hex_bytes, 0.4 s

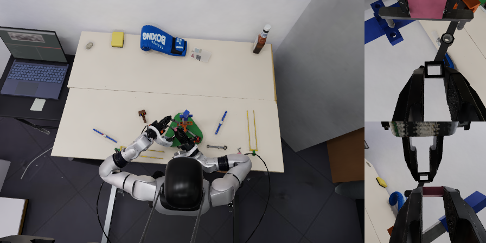R -10 877 266, -61 -39 69, 55 -84 1, 19. L -51 862 319, 56 38 74, -52 85 -4, 18. Camera 1079, 1 94 33, 100 -1 0

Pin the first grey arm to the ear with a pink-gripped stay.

79F83983581480E874FFF7F77CE8047DC7F8830FFF
